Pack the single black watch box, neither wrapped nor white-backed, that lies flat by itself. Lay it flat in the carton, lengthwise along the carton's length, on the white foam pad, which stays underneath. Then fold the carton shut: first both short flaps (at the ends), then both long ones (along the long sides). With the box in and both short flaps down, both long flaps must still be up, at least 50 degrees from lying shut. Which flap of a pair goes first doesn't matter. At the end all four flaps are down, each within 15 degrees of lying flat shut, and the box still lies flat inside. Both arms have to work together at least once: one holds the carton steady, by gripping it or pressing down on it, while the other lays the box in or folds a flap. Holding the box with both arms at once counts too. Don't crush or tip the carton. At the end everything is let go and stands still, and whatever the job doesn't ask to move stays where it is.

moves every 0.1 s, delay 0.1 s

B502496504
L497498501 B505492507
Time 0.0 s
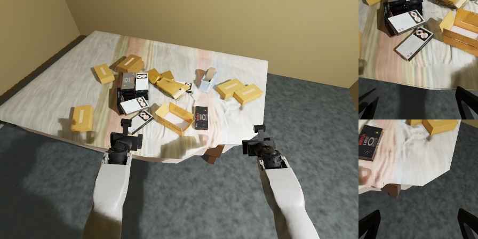C553 R592686362510563577598482502089e585651212 L443679363491561579599514501089e456651212 E500553

R499499501 L497498501 B507487510
L497498501 B510484511
L498499500 B511483512
B511482512
B511482512
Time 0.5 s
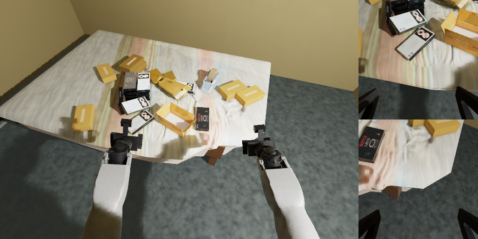C553 R592686362510563577598482502089e585651212 L443679363491561579599514501089e455651212 E500553

B510482512
B510482512
B510483512
B510483511
B511483511
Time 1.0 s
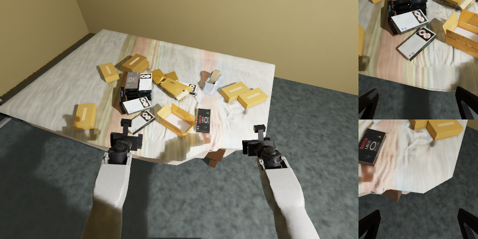C553 R592686362510563577598482502089e585651212 L443679363491561579599514501089e455651212 E500553

B511483512
B511482512
B511482512
B510482512
B510482512
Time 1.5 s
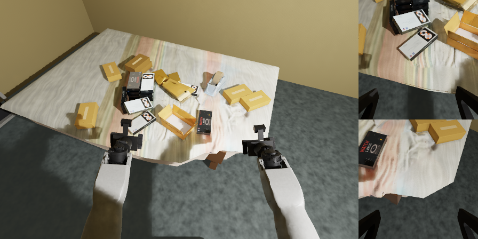C553 R592686362510563577598482502089e585651212 L443679363491561579599514501089e455651212 E500553

B510483511
B510483511
B511483511
B511482512
B511482512
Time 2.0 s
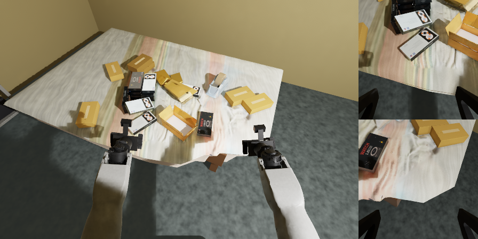C553 R592686362510563577598482502089e585651212 L443679363491561579599514501089e455651212 E500553

B511482512
B510482511
B510482512
B510482512
B510482512
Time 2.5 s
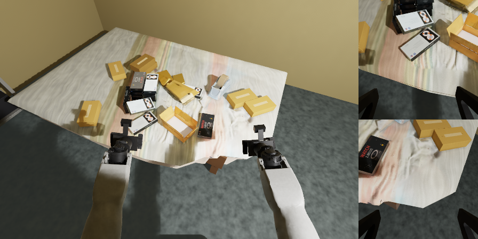C553 R592686362510563577598482502089e585651212 L443679363491561579599514501089e455651212 E500553

B511482512
B511483512
B511483512
B510483511
B510482511
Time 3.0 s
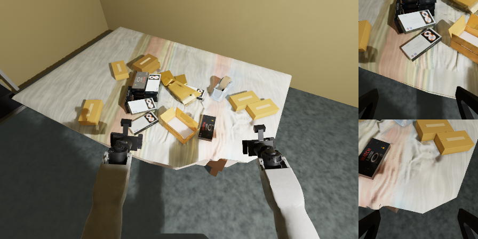C553 R592686362510563577598482502089e585651212 L443679363491561579599514501089e455651212 E500553

B510482511
B510482512
B510482512
B510482512
B510482512
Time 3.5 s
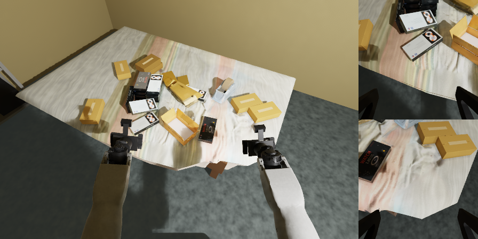C553 R592686362510563577598482502089e585651212 L443679363491561579599514501089e455651212 E500553

B511482512
B511483512
B511483511
B510483511
B510482511
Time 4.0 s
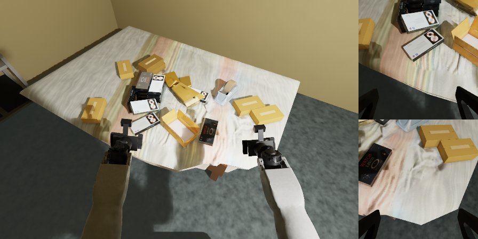C553 R592686362510563577598482502089e585651212 L443679363491561579599514501089e455651212 E500553

B510482511
B510482512
B510482512
B510482512
B510482512
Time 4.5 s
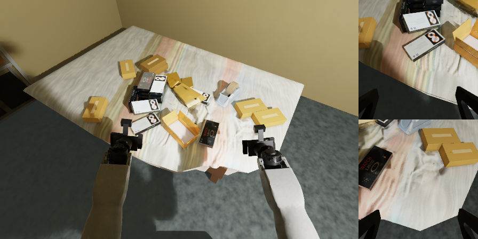C553 R592686362510563577598482502089e585651212 L443679363491561579599514501089e455651212 E500553

B510482511
B511482511
B511483512
B511483512
B510483512
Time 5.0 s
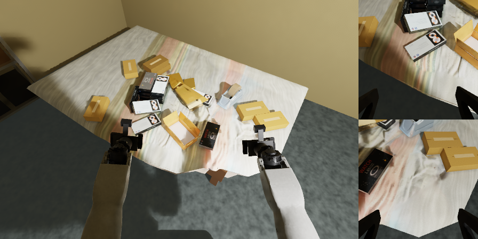C553 R592686362510563577598482502089e585651212 L443679363491561579599514501089e455651212 E500553

B510482511
B510482511
B510482512
B510482512
B510482512
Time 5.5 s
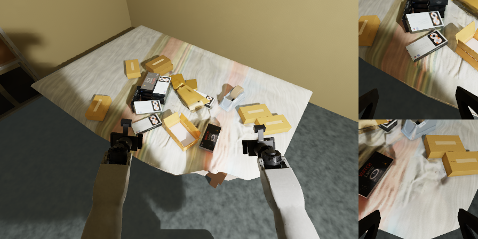C553 R592686362510563577598482502089e585651212 L443679363491561579599514501089e455651212 E500553

B510482512
B510482511
B510482511
B510482511
B510482512
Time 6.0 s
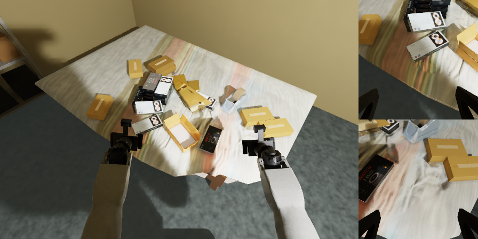C553 R592686362510563577598482502089e585651212 L443679363491561579599514501089e455651212 E500553

B510482512
B510483512
B510483512
B510483512
B510482511
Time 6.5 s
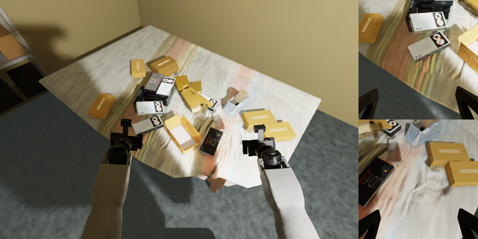C553 R592686362510563577598482502089e585651212 L443679363491561579599514501089e455651212 E500553

B510482511
B510482511
B510482512
B510482512
B510482512
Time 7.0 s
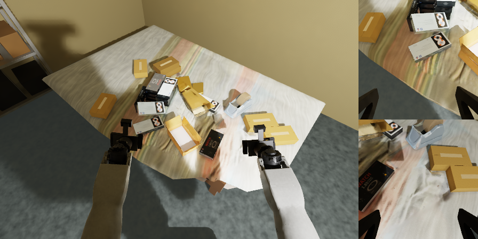C553 R592686362510563577598482502089e585651212 L443679363491561579599514501089e455651212 E500553

B510482512
B510482512
B510482512
B510482512
B510482511
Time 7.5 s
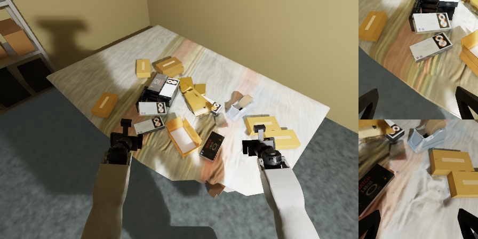C553 R592686362510563577598482502089e585651212 L443679363491561579599514501089e455651212 E500553

B510482511
B510482511
B510482512
B510483512
B510483512
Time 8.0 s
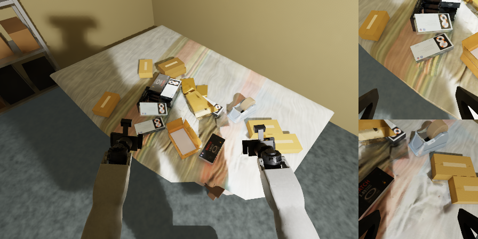C553 R592686362510563577598482502089e585651212 L443679363491561579599514501089e455651212 E500553

B510483512
B510482512
B510482512
B510482511
B510482511
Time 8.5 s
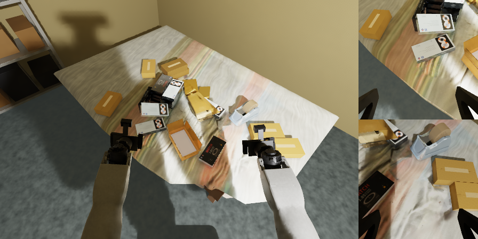C553 R592686362510563577598482502089e585651212 L443679363491561579599514501089e455651212 E500553

B510482511
B510482512
B510482512
B510482512
B510482512
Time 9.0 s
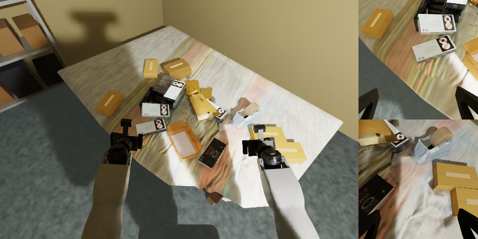C553 R592686362510563577598482502089e585651212 L443679363491561579599514501089e455651212 E500553

B510482512
B510482512
B510482511
B509482511
B509482511
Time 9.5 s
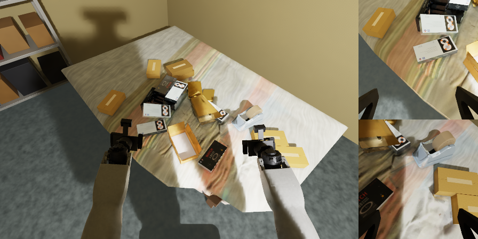C553 R592686362510563577598482502089e585651212 L443679363491561579599514501089e455651212 E500553

B509482512
B510482512
B510482512
B510482512
B510483512
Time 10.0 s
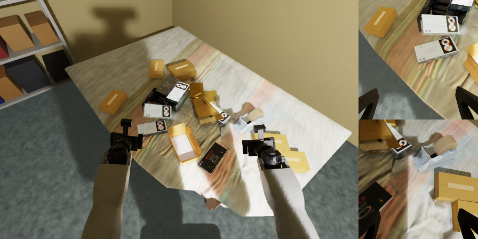C553 R592686362510563577598482502089e585651212 L443679363491561579599514501089e455651212 E500553

B510483511
B510483511
B510482511
B510482512
B509482512
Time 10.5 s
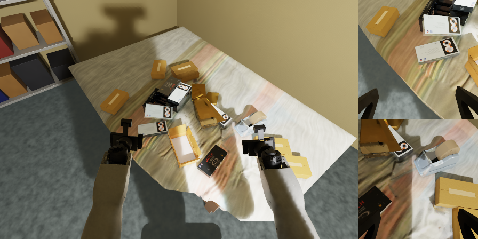C553 R592686362510563577598482502089e585651212 L443679363491561579599514501089e455651212 E500553

B509482512
B509482512
B510482512
B510482512
B510482511
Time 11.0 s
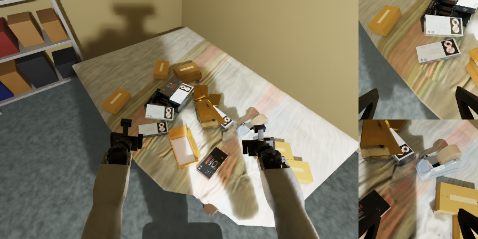C553 R592686362510563577598482502089e585651212 L443679363491561579599514501089e455651212 E500553

B510482511
B510482511
B510482512
B509482512
B509482512
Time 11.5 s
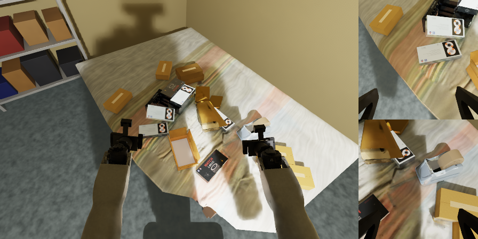C553 R592686362510563577598482502089e585651212 L443679363491561579599514501089e455651212 E500553

B509482512
B509482512
B510482512
B510482511
B510482511
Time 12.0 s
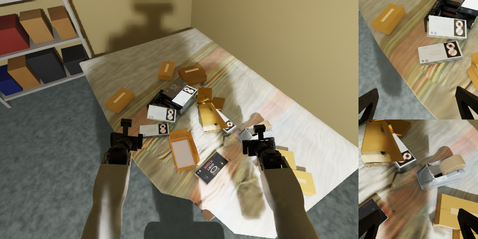C553 R592686362510563577598482502089e585651212 L443679363491561579599514501089e455651212 E500553

B510482511
B510483512
B509483512
B509483512
B507487508
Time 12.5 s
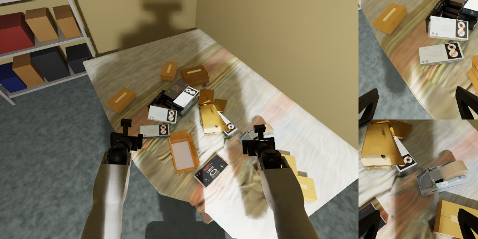C553 R592686362510563577598482502089e585651212 L443679363491561579599514501089e455651212 E500553

B504491505
B502494502
hold
hold
hold
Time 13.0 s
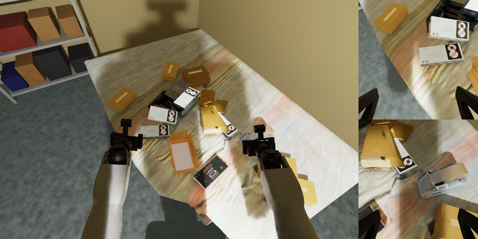C553 R592686362510563577598482502089e585651212 L443679363491561579599514501089e455651212 E500553

hold
L504501501e500500500
L516502502502501497500e501500500
L533504503503502493500e503500499
L549508503504503490500e504500498
L560510502504503487500e505500497
L568513498504502484500e505500496
L573514493503500482500e506500495
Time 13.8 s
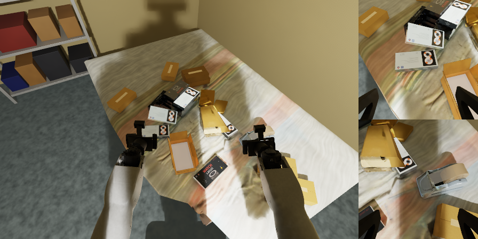C553 R592686362510563577598482502089e585651212 L465681365503556583600498498089e457651211 E500553

L576518487501499481500e506500494
L575521481498497480500e507500494
L572524475495495480500e507500494
L569527469493494481500e507500493
L565530463490493482500e506500493
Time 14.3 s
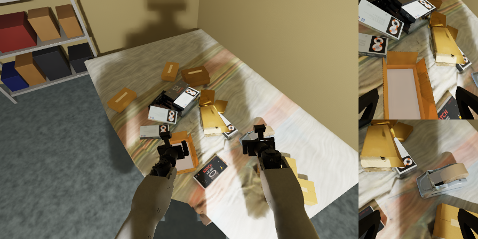C553 R592686362510563577598482502089e585651212 L503690357518553583593464503089e460651209 E500553

L558532459488493484500e505500493
L550530459487493487500e504500494
L541528461488494490500e504500495
L533523465489495492500e504500495
L524518472491496494500e503500496
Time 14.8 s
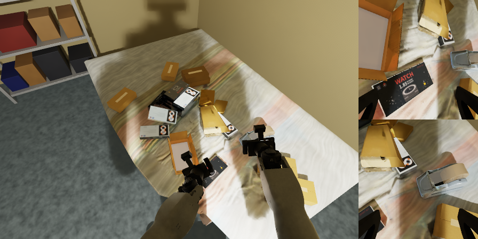C553 R592686362510563577598482502089e585651212 L530704338523564573580445522089e462652206 E500553

L514511483494497496500e502500498
L505504494e501500500
hold
hold
hold
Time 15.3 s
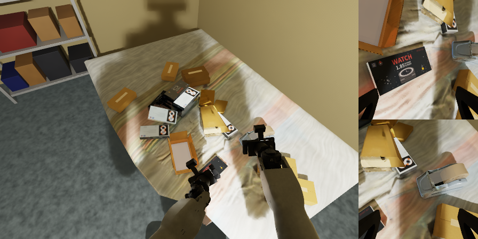C553 R592686362510563577598482502089e585651212 L535708332524568570577443529089e463651205 E500553

hold
R493506500498496501489 L500504501500500501467
R486513500495493502489 L500507501500500501467
R480521499492489502494 L500513500499499501480
R477524500491486503500 L500515500
R487514502495491502500 L502509501499500501500
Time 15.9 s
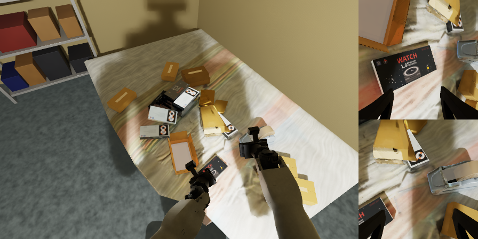C553 R585692361499569572598486515078e589651213 L534713331522569569577444531055e463652205 E500553

R491514502495492501500 L501508501500500502500
R482520501493489502500 L501511502500499502500
R486516501494491502500 L502507502
R489516502494491502500 L502510500
R483520501492488502500 L501512500499500501500
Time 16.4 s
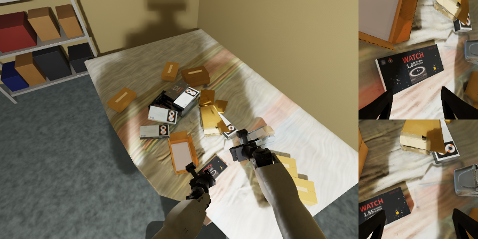C553 R576701361484576563594492533078e596649219 L534718331520571568578446533056e465652206 E500553

R490516502494492501500 L502508501
R491515504495492501500 L502509501499500501500
R484521502493488503500 L501511501500499502500
R489519500494491502500 L502508502
R496517505495492502500 L502509500
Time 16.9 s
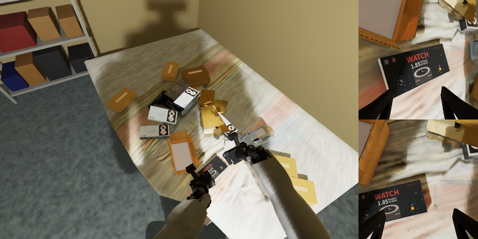C553 R567712359470583548586501551078e601647228 L534723331517572567578448535056e467652208 E500553

R494524505494489503500 L502512500499500501500
R498520504495492501500 L501509501
R502516506497494500500 L501508501
R499517504497492501500 L502507501500500501500
R502524501495492500500 L501507502
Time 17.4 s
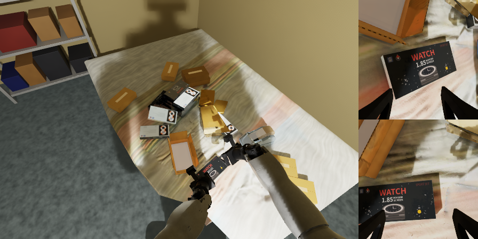C553 R563722360461585536578509562078e603644237 L534728331516573566578450536056e469652209 E500553

R502512503497496499500 L502505501
R503508505498496500500 L501504501
R500509503497495502500 L502504501500500501500
R502511502497495501500 L502504501
R503505503499497500500 L502501501
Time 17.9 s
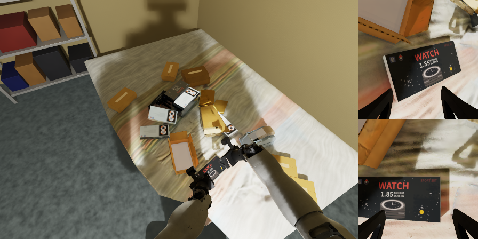C553 R563730359457586526571515569078e603642245 L534731331515574566579451537056e470652210 E500553

R501504502499497501500 L502500501
R500505501498497501500 L501502501
R501507501498497501500 L501502501e496500506
R500506502498496501500 L501502501e496500506
R500506502498496501500 L500502501500500501500
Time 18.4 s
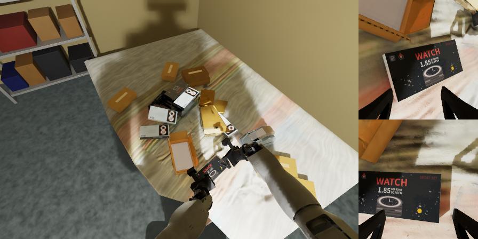C553 R564733359454586521567518572078e602641250 L535732331515574566579451537056e470652211 E500553

R499503503 L497502502
R499500503 L498501501
hold
hold
hold
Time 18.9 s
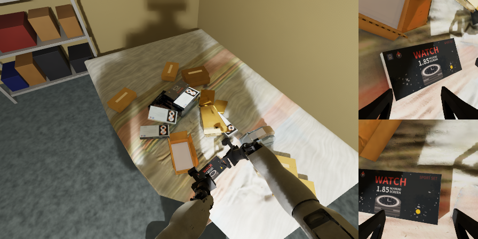C553 R565734360453586519566520573078e601640253 L536733331515574566579451537056e470652212 E500553

hold
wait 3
R498510501 L499510503
R497520502 L498520505
R495525503499499500500 L497527506499499500500
R494524504 L499526506
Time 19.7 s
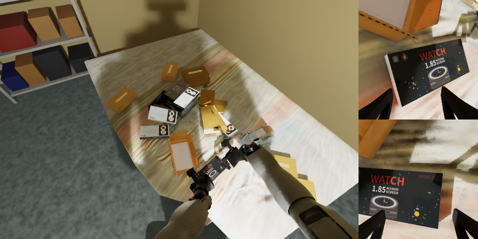C553 R564740360453586518565520574078e598639256 L534738332513574566579452537056e471651214 E500553

R496524505 L503526505
R498526504 L504527503
R498517501 L503518501
R496514500 L504514502
R495513501 L505514504e505497516
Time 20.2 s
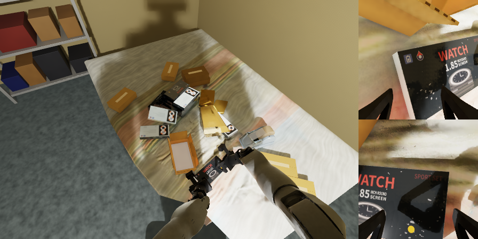C553 R563751360452586517564521574078e588636265 L533750333513575565580453538056e476651220 E500553

R499511500 L505511503e503498515
R492503498 L507501507
R489502495 L507495510
R492505488 L509496507
R497508487 L510494507
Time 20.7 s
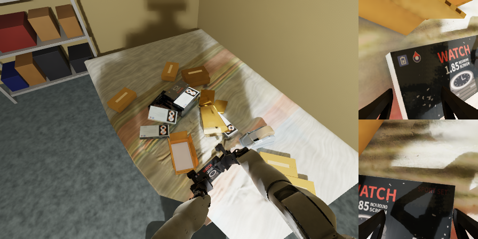C553 R559752361451585519563520575078e583635269 L535753335513574565579453538056e478650226 E500553

R498506489 L509494505
R497505489 L510493506
R496507488 L510493506e498499509
R494507487 L511491508e497498510
R494506487 L509491509
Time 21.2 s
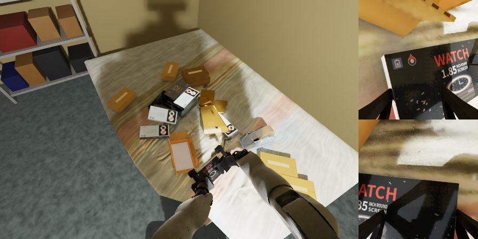C553 R559754360453586521565517574078e585637266 L536753336511576564579454541056e479649228 E500553

R494507487 L509491508502501498500
R494506487 L509492507503501498500
R493506487 L509492507503501498500
R493506487 L508492507502501498500
R494507487 L509492507502501498500
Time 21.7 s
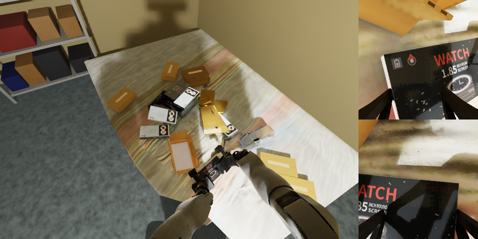C553 R559754360454586521565517574078e585637265 L536753336511576564579455541057e478649229 E500553

R494506488 L508492507502501498500
R494506488 L509492507502501498500
R493505488 L508492507502501498500
R494505489 L509492506502501498500
R494505489 L509492506502501498500
R494505489 L509492506502501498500
R494505489 L509492506502501498500
R494505489 L509492506502501498500
R493505489 L509492506502501498500
R494505489 L509492506502501498500
R494505489 L508493506502501498500
R494505489 L508493506502501498500
R499503494 L503497501502501498500
R504501498 L498502497502501498500
R507500502 L494503494502501498500
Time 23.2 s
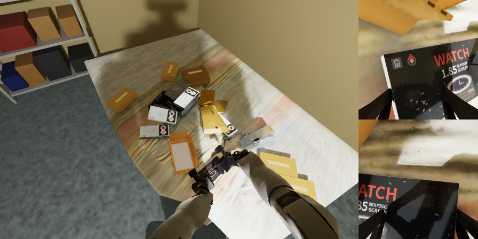C553 R559754360453586521565518574079e585637266 L536753336511576564579454540057e478649229 E500553

R509499505 L492505490
R512499501 L493506490
R515500496 L495507490
R509501492 L499505495
R505503491 L502503499e499499507
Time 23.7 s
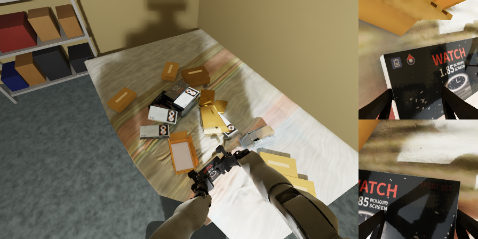C553 R560754358451585518563520575079e585636267 L536752336514573566578451538057e476650227 E500553

R501503494 L503502500e499499508
R499503496 L504499502
R497503495 L504498502
R495504493 L506496503
R494505491 L508495504
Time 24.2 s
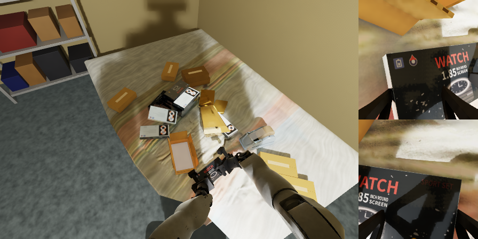C553 R562754357452586519565519574079e588638263 L536753336512575566579453540057e476649229 E500553

R493506490 L509494505
R493506491 L510494505
R494506491 L509494504
R494506491 L509493504
R494506491 L509494504
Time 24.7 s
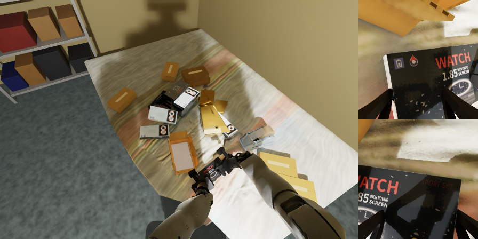C553 R561754357453586520565518574079e588639261 L536753336510576565579454541057e476649230 E500553

R494506491 L509494504
R494506491 L509494504
R494506491 L509493504
R494506491 L509494504
R494506491 L509494504
R494506491 L509494504
R494506491 L509494504
R494506491 L509494504
R494506491 L509494504
R495499490499503500500 L511487501501505498500
R496492490499507500500 L512480498501509498500
R498478485499505501500 L512465496502507498500
R501466483 L513456494503504498500
R501458487 L514448496503502497500
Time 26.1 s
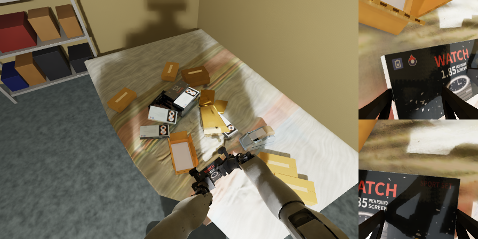C553 R562748355456587523570517569079e594642252 L537746334514577562582456536057e471650227 E500553

R500456490 L514447499503502497500
R496456492 L509447502502501497500
R492456493 L506447503502501498500
R485457490497503506500 L495452504501506500500
R478458487494507510500 L485457506499511502500
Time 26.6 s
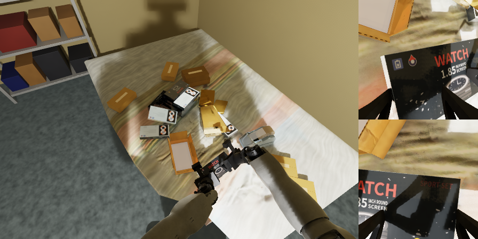C553 R564728354457587523570517569079e606643241 L539727333515577562582456535057e463651221 E500553

R466471483494508512500 L471472507498512503500
R457482482495507512500 L462486508498511504500
R458490485496506510500 L468494504499508504500
R460491486496505510500 L472498502499507503500e477496499
R466491490497505509500 L481498500499508501500e483497498
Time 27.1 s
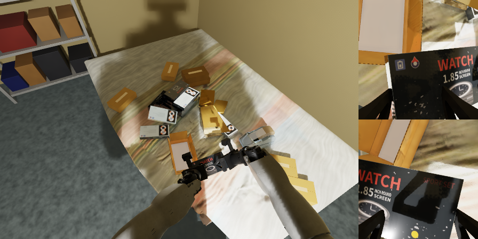C553 R555717348450584523577529557079e602646232 L525715336519580557590463523057e446649223 E500553

R468491493498504509500 L485499499499507501500
R469492493498503508500 L487501496499506501500
R475492495499502507500 L493501497499504500500
R479491497500502506500 L497499498499504499500
R481491498500502506500 L500499498499504499500
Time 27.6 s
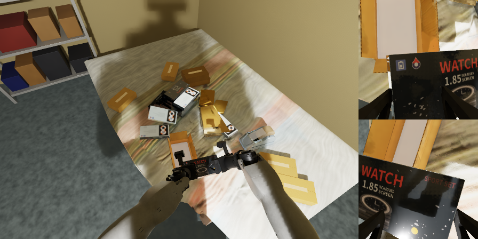C553 R546716344446581524578537550079e595649227 L514715337519582554594468515057e438647223 E500553

R481492498499501506500e497501498 L500498498499504499500
R481492497499501506500e498500499 L499499497499503499500
R483492498500501505500 L501499496499503498500
R483492499500501505500 L502499496499503498500
R483492499500501505500 L501500497499503499500
